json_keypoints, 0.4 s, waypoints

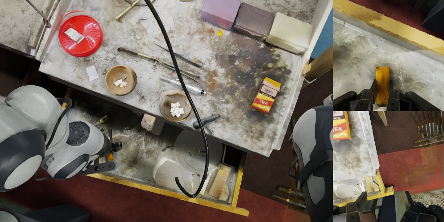R 514 -415 151, -13 2 -99, -14 -99 0, 66. L 343 145 -190, -2 -6 -100, -50 86 -4, 21. Camera 314 -98 968, 21 8 -97, 35 -94 0
{"right": {"points": [530.2, -416.8, 269.8, 520.1, -372.0, 150.9, 508.1, -457.0, 151.0]}, "left": {"points": [345.9, 151.7, -69.8, 332.8, 162.6, -190.4, 353.4, 127.1, -188.9]}}

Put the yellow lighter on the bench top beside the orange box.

{"right": {"points": [530.3, -416.9, 269.7, 520.1, -372.3, 150.8, 508.1, -457.0, 150.9]}, "left": {"points": [387.7, 87.8, 87.5, 372.1, 83.1, -31.8, 388.0, 71.0, -31.8]}}
